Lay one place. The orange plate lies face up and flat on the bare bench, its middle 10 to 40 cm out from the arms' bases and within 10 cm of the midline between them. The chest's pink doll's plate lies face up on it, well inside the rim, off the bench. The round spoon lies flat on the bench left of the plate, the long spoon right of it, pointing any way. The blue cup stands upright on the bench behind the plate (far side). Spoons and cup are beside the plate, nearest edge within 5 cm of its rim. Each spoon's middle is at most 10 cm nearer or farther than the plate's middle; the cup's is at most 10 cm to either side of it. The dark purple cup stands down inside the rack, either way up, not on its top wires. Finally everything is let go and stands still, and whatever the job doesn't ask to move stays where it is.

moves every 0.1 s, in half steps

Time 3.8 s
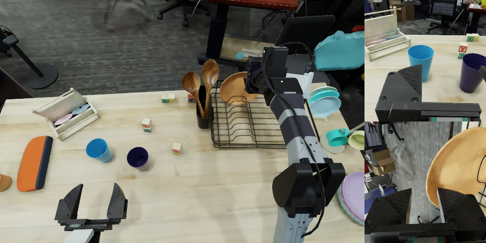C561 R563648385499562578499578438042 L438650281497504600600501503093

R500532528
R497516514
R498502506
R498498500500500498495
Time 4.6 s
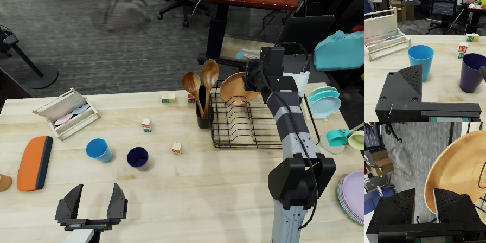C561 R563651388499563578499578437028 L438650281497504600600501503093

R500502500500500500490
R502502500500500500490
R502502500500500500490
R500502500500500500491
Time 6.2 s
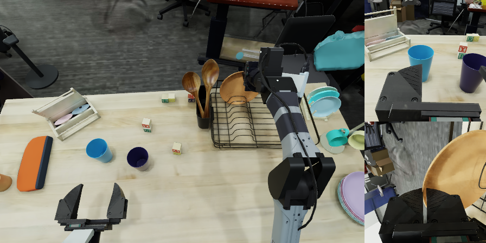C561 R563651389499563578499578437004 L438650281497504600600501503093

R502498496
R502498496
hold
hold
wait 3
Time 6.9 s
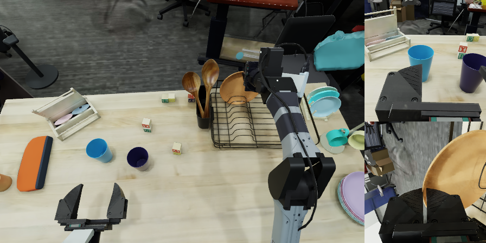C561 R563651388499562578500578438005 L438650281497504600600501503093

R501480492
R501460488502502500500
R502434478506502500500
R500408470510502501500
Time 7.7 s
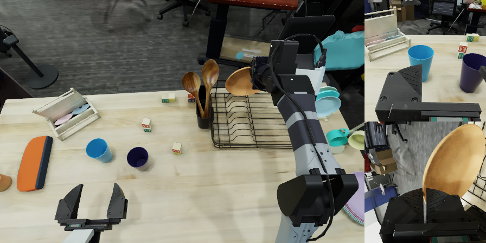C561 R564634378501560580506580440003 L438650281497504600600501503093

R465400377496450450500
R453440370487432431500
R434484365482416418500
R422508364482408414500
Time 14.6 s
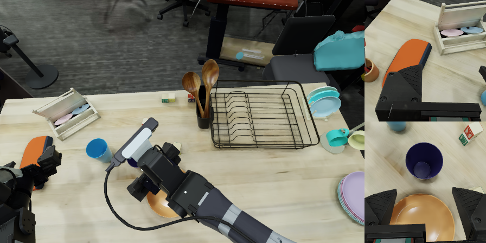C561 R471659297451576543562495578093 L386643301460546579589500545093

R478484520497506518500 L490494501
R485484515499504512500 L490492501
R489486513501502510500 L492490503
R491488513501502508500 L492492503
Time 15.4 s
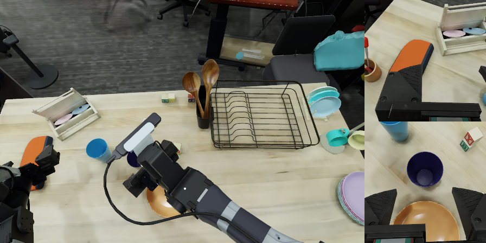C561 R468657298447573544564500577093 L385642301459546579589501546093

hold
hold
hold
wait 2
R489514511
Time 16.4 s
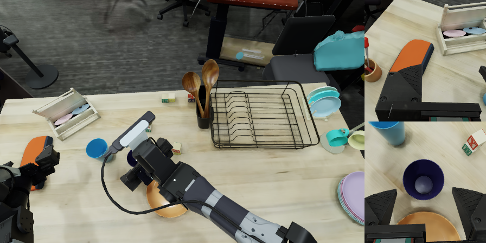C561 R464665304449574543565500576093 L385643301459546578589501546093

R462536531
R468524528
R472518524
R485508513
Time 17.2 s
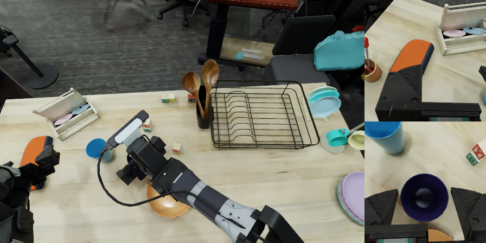C561 R458670308447573544564501576087 L385643301459546578589501546093

R500500500500498500491
R502504498500500498491
R500504498500500498491
R500504498500500498491
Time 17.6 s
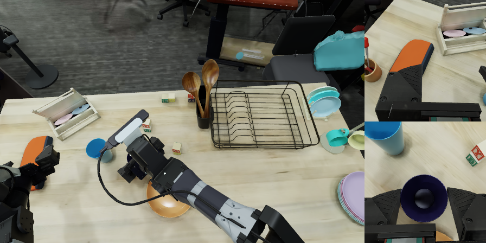C561 R458670309447573544564501576075 L385643301459546578589501546093

R500504498500500498491
R500504498500500498495
R500504498500500498495
R500504498500500498495
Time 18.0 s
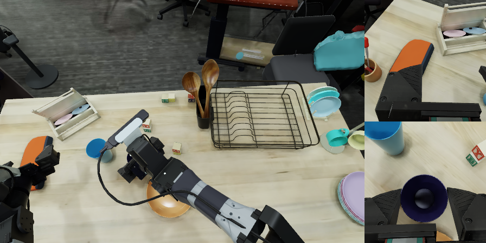C561 R458670309447573544564501576074 L385643301459546578589501546093

R502504500500500498506
R502504500
R502504500
R502504500
R504504500
R504504500
R502504500
R502504500
R502504500
R502504500
R502504500
R504504500
R506480496
R511456493
R537420491498504500500
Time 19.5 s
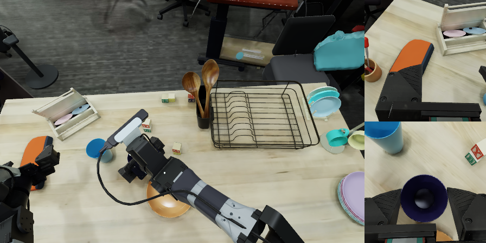C561 R459670308449574543564500576075 L385643301459546578589501546093

R559386488500508502500
R597354487504514506500
R631330498507522511500
R656336507507530511500
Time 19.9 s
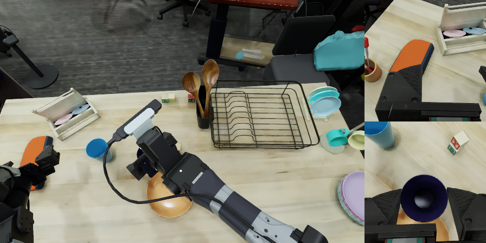C561 R473653308452574547570499572075 L385643301459546578589501546093

R672370507504534506500
R678416507498538502500
R680444507494538500500
R682460513494542502500
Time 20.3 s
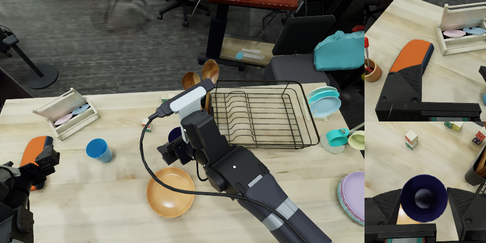C561 R500638314463573558583499556075 L385643301459546578589501546093

R679462519496544504500
R675464523498544504500
R669464526500544504500
R662466532502542506500
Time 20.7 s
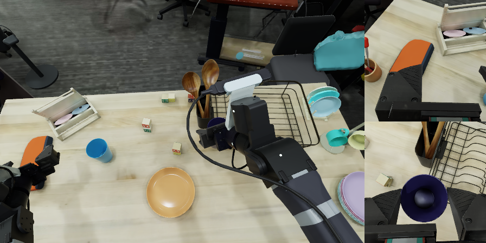C561 R530636321480576562595499531075 L385643301459546578589501546093

R658460538506542506500
R651454547510540507500
R644462555510536507500
R640478562508534505500
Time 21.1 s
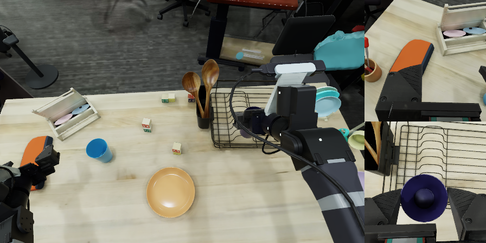C561 R558633330497575566600498506075 L385643301459546578589501546093

R638490564506532504500
R632494566508532505500
R627490568510530505500
R612504562514526505500
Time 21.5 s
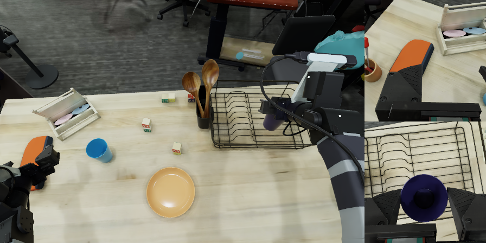C561 R582639340510577563599498486075 L385643301459546578589501546093

R598520559516524503500
R563544543514516503500
R538562535514510503500
R518570523512504503500
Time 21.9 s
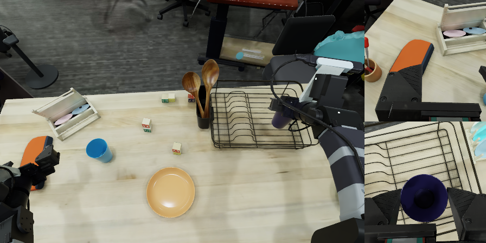C561 R592650345515577562598498479075 L385643301459546578589501546093

R511566521512502503500
R510540523516502503500
R508518523518502503500
R505494520518502503500
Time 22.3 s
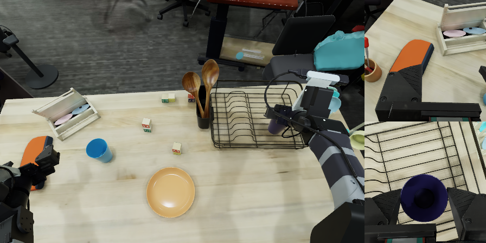C561 R594661345516577562597498478075 L385643301459546578589501546093

R501482518516500503500
R499482514514500503500
R497484510510500503500
R498488506508500505500
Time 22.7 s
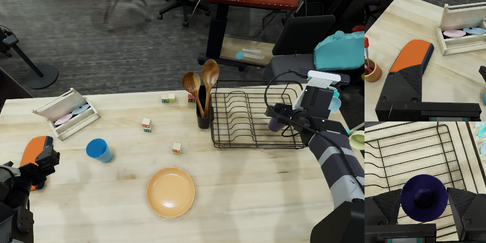C561 R594660347516575564597498477075 L385643301459546578589501546093

R496490504508500505500
R496490502508500505500
R496492502506500504500
R498486502
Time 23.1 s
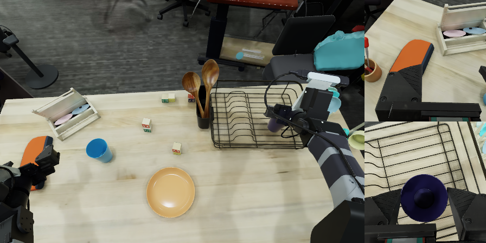C561 R594661347516575565597499477075 L385642301459546578589501546093

R498482504
R500482502
R500484500
R500484500
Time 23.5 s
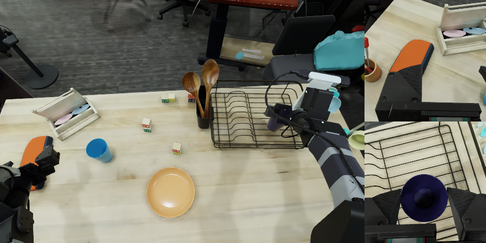C561 R594661347515574565597501477075 L385642301459546578589501546093

R500486500
R500486500
R500490500
R500496500
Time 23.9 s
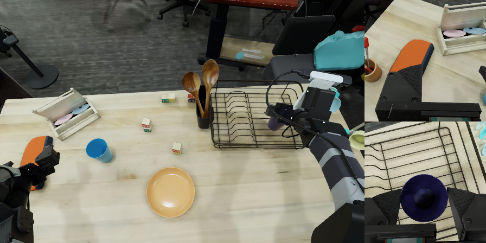C561 R594659347515573566597501477075 L385642301459546578589501546093

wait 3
R502512506
R501524512
R501532514
R499542512
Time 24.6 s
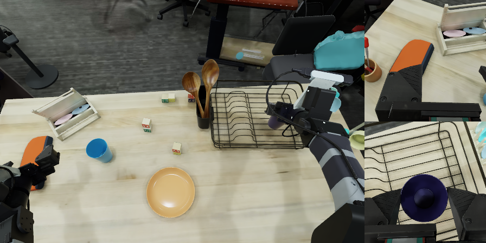C561 R594658349515572568597501477075 L385642301459546578589501546093

R499546508
R498550502494500502500
R496550500492500501500
R496550500490500501500
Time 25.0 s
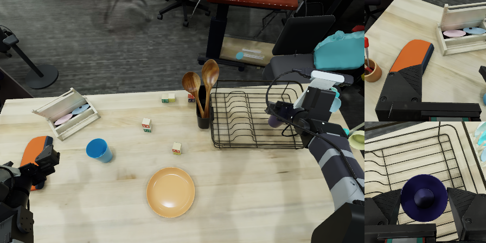C561 R595658349516570569597501477075 L385642301459546578589501546093

R496548500490500501500
R496548500490500501500
R498544498492500501500
R498530496494500502500
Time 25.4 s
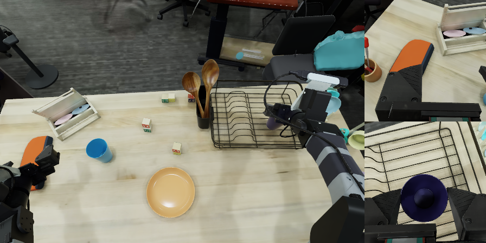C561 R594663349515573567597501477075 L385642301459546578589501546093

R500512498
hold
hold
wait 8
R502496502500500500519
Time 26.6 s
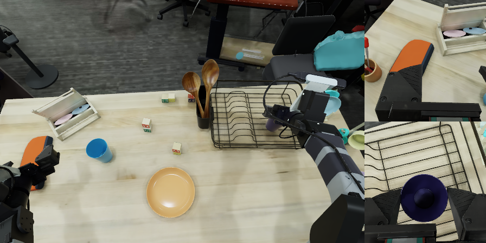C561 R594664349515573566597501477078 L385642301459546579589501546093

R502496502500500500519
R500498500500500500512
hold
R498504496
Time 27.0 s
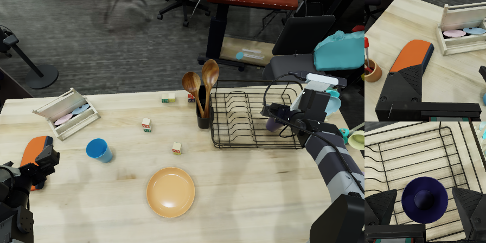C561 R594663349515573567597501477093 L385642301459546579589501546093

R500504496
R495484482
R492466467
R476434448500498500500
R463400433
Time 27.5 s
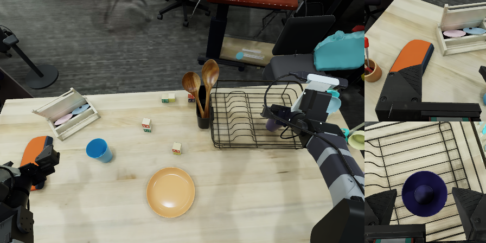C561 R594661346515574565597501477093 L385642301459546579589501546093

R420390442510492501495
R377402457512486503495
R345444477510482505491
R341476486506484506491
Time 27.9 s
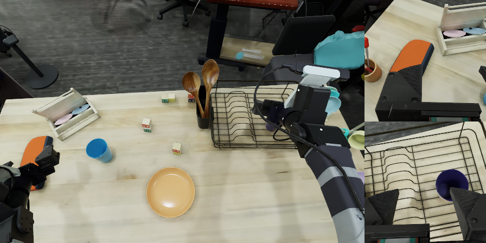C561 R574644343507568573599504487083 L385642301459546579589501546093

R354500497504490506491
R365502508506494506491
R376506521508496505491
R381514535510498505491
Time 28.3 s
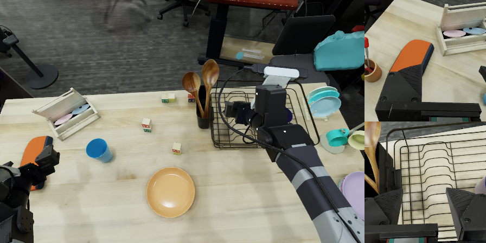C561 R549645344499567574600507496070 L385642301459546579589501546093

R388518546510498505491
R394508548512500505491
R412492546516500505491
R427484543516502505491
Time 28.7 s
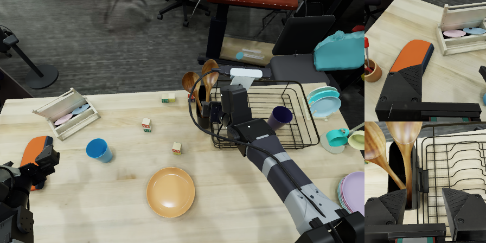C561 R532651349494567574600508500058 L385642301459546579589501546093

R449482534514502505491
R464484527512504503491
R481484517510504503491
R491484511508504501491
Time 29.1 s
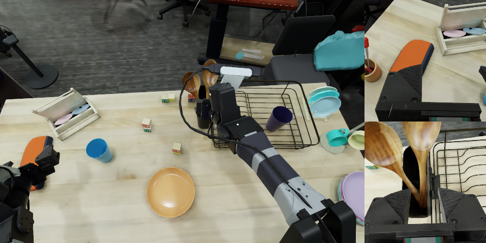C561 R525651352493565576599510501043 L385642301459546579589501546093

R495484510508504501491
R497484510508502501493
R497486510506502500500
R497488508506502498500
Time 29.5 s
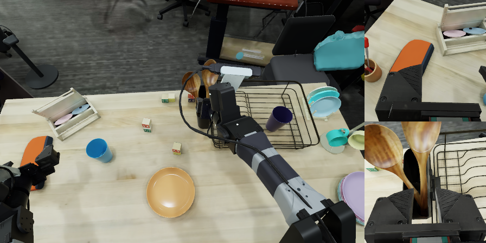C561 R525650353493564577599511500035 L385642301459546579589501546093

R498490506
R498492504
R498496502
hold
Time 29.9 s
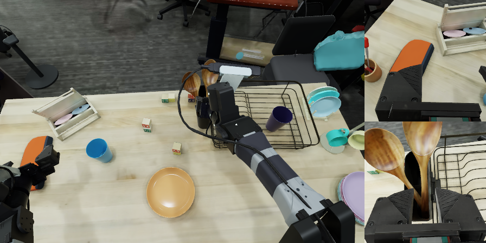C561 R525649353494562578599510500035 L385642301459546579589501546093

hold
hold
hold
R501512516
R500522532
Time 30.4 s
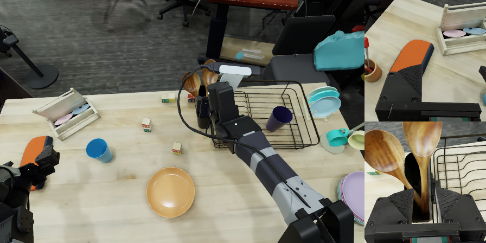C561 R524649355494562578599510499035 L385642301459546579589501546093

R501532544
R505536546498500502500
R503534542
R507526543
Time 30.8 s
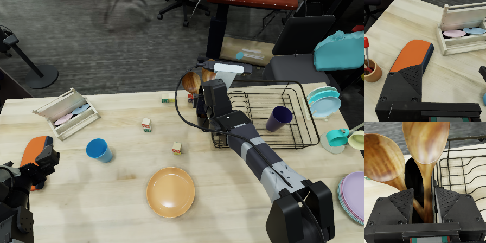C561 R523656361495563577600510499035 L385642301459546579589501546093

R505518536
R502516532
R503510520
R503504510
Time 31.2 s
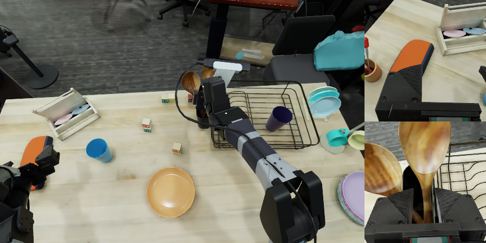C561 R523658366495562578599510498035 L385642301459546579589501546093

R504504504
R502504502
R502504502498496502494
R502504502498496502494
R504504502498496502488
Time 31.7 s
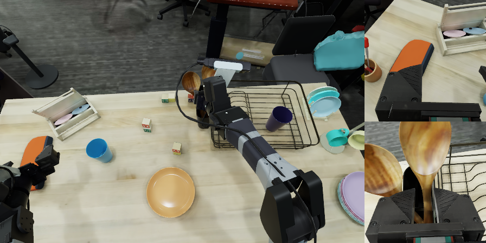C561 R523658366494562578599511499028 L385642301459546579589501546093

R504504500498498500488
R502504498500498500488
R498504498500500500489
R498504498500500500490
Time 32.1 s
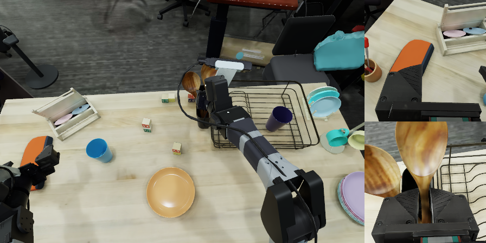C561 R524658366493562578599511500018 L385642301459546579589501546093

R498502498500500500490
R500504498500500500494
R498504498500500500494
R498504498500500500494
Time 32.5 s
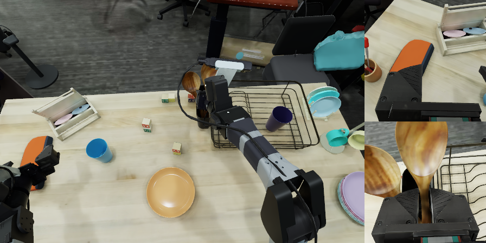C561 R524658367493562578599511500018 L385642301459546579589501546093

R500504498498500500504
R502504496
R502506496
R500506496
R500504496
R500504496
R500504496
R500504496
R502504498
R502504498
hold
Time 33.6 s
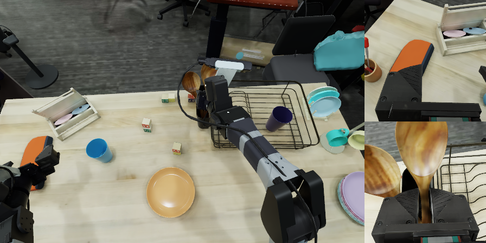C561 R524658366493563578599511500018 L385642301459546579589501546093

hold
R500476498
R500452498
R498414498
R500380502
R502360502
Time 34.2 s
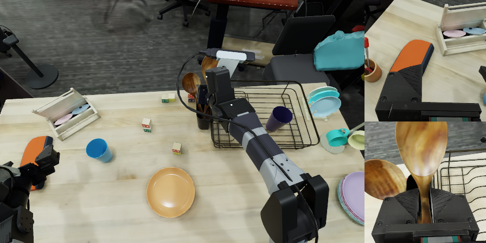C561 R523647367493563577599511500018 L385642301459546579589501546093

R502360500
R501398456488500495500
R502436414475498492500
R504486360457498489500
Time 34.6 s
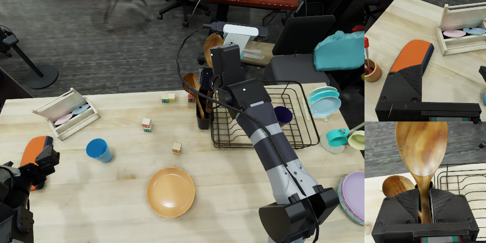C561 R524630363493566575599511500018 L385642301459546579589501546093

R499498323449496486500
R497488301451496488500
R501474296457496491500
R509490300460498493500
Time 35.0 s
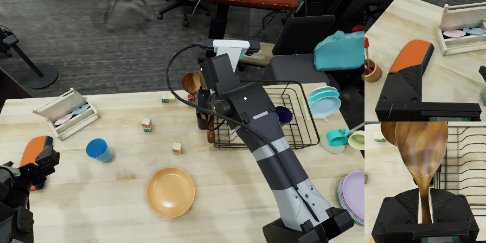C561 R521633336494583555600505503018 L385642301459546579589501546093

R512516304458498493500
R510546314458498493500
R505560326462498493500
R500568336466498496500
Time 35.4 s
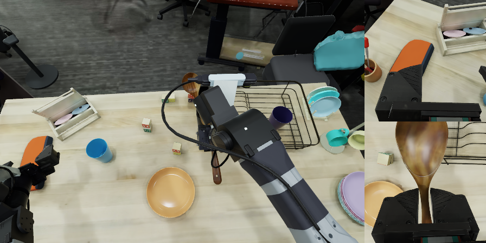C561 R522640311498593536600500505018 L385642301459546579589501546093

R499566344470498500500
R498570367478500502500
R496576387482500503500
R494586423490502505500
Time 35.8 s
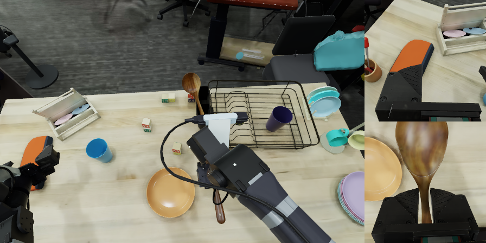C561 R523658285502599516600497508018 L385642301459546579589501546093

R490594451496502506500
R489598481503502508500
R486596501509502509500
R481584515513502511500
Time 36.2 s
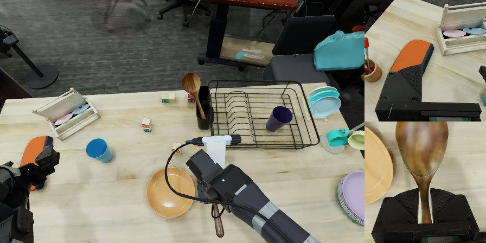C561 R524676277503599510600496507018 L385642301459546579589501546093

R478576520513500511500
R478560522513500509500
R483552519510500507500
R485536515508500505500
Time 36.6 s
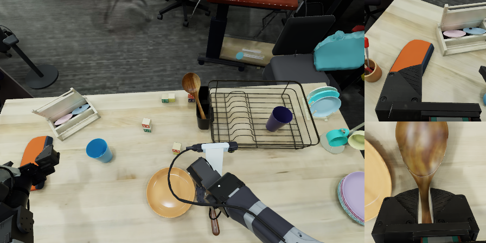C561 R523689279500599514600499507018 L385642301459546579589501546093

R487526513506500504500
R491514509
R496506504
hold
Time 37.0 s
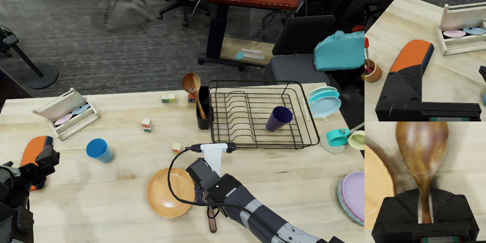C561 R522691280498599516600500507018 L385642301459546579589501546093

hold
R502500496
R502500494
R502500494
R502500494
R502498496
R502498496
hold
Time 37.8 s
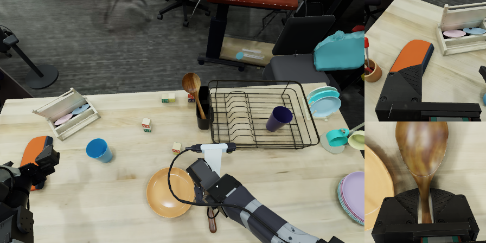C561 R522692280499599516600500507018 L385642301459546579589501546093

hold
hold
hold
hold
hold
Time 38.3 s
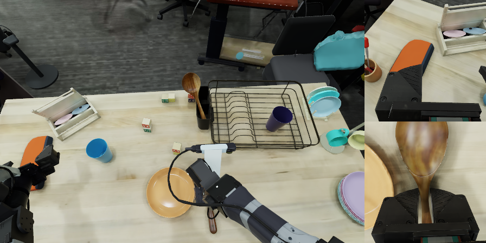C561 R522692280499599515600500507018 L385642301459546579589501546093

R500498502502500500515
R500498502502500500515
R500498502502500500510
hold
